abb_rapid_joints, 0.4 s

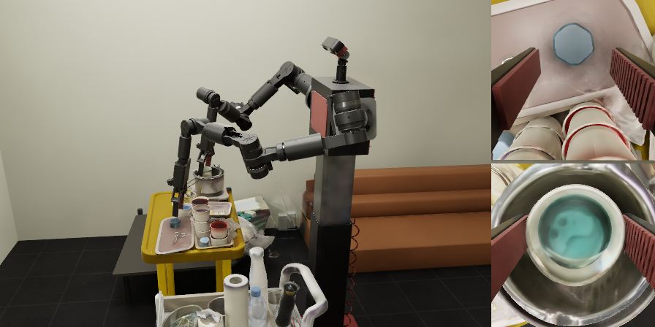R joints -48 76 84 -96 26 122 64, 503 -212 123, 16 -8 -98, -43 -90 0, 70. L joints 10 85 -32 -41 -64 82 -41, 617 117 82, 15 -4 -99, -25 -97 0, 59. Camera 514 1774 883, -10 -93 -34, -99 11 0
T_ROB_R: MoveAbsJ [-48.3,76.5,84.4,-96.3,25.8,121.6,64.1], vmax, fine, tool0;
T_ROB_R: g_MoveTo 69.7;
T_ROB_L: MoveAbsJ [9.6,85.0,-31.6,-41.1,-64.0,81.6,-40.6], vmax, fine, tool0;
T_ROB_L: g_MoveTo 58.6;

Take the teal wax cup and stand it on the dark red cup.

T_ROB_R: MoveAbsJ [-42.4,73.7,85.6,-99.4,31.8,128.2,55.4], vmax, fine, tool0;
T_ROB_R: g_MoveTo 68.3;
T_ROB_L: MoveAbsJ [7.7,77.2,-34.9,-62.6,-62.6,91.3,-51.6], vmax, fine, tool0;
T_ROB_L: g_MoveTo 81.1;
